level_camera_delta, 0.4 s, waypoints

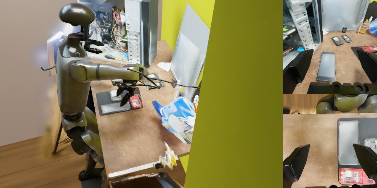R -107 818 973, -53 82 -23, -27 9 96, 80. L -227 740 1328, 97 25 -2, -1 -4 -100, 82. Camera 917, 0 63 78, 100 1 0

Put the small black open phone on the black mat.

R505491463493496499501 L500500500500500500500
